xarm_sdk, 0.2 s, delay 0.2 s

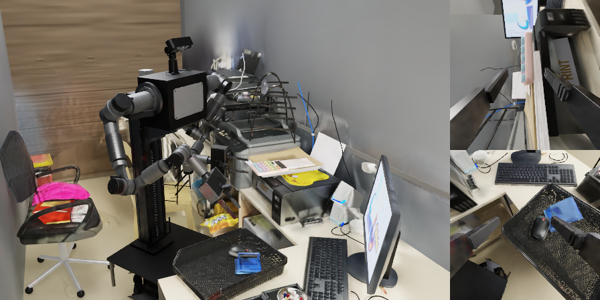R 522 -270 189, 60 24 -76, 37 -93 0, 79. L 340 104 209, 97 26 -2, -2 -1 -100, 56. Camera 1286 -1482 964, -52 78 -34, 83 56 0
right.set_servo_cartesian([521.8, -269.8, 189.3, 179.9, -40.6, 22.0])
right.set_gripper_position(728)
left.set_servo_cartesian([340.5, 104.3, 209.4, -91.2, -0.3, -74.9])
left.set_gripper_position(516)

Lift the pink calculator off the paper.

right.set_servo_cartesian([522.4, -271.9, 188.7, 179.6, -40.6, 21.9])
right.set_gripper_position(730)
left.set_servo_cartesian([378.0, 113.9, 211.3, -91.2, -0.3, -74.9])
left.set_gripper_position(515)
